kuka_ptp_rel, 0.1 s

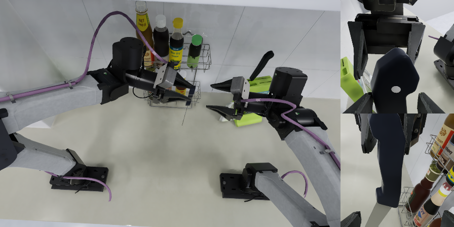R joints 5 48 39 -21 -67 -46, 201 -137 298, 26 95 -19, 93 -19 33, 61. L joints -42 82 58 9 57 29, 194 -58 322, -18 -97 -14, -94 21 -28, 34. Camera -110 -12 716, 51 0 -86, 4 -100 3

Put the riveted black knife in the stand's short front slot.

R: GRIP(62.1)
L: PTP_REL {A1 0.01, A2 0.05, A3 0.00, A4 0.00, A5 0.08, A6 -0.11}
L: GRIP(0.1)
